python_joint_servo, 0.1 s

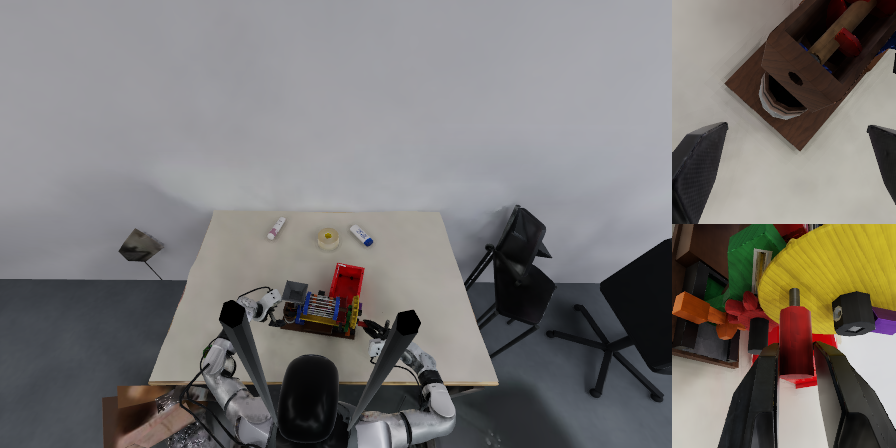R joints -34 -73 42 13 4 -45 6, 315 -138 116, 59 77 -24, 50 -12 86, 16. L joints -70 64 -48 24 -36 43 -60, 347 176 80, 24 -52 -82, -80 -58 13, 81. Camera -49 -47 1061, 65 3 -76, 6 -100 1
right.servo_j([-0.598, -1.279, 0.728, 0.229, 0.078, -0.781, 0.106])
right.gripper.move(0.016)
left.servo_j([-1.215, 1.123, -0.836, 0.414, -0.632, 0.758, -1.044])
left.gripper.move(0.081)

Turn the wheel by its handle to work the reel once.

right.servo_j([-0.586, -1.305, 0.721, 0.193, 0.090, -0.774, 0.100])
right.gripper.move(0.000)
left.gripper.move(0.083)
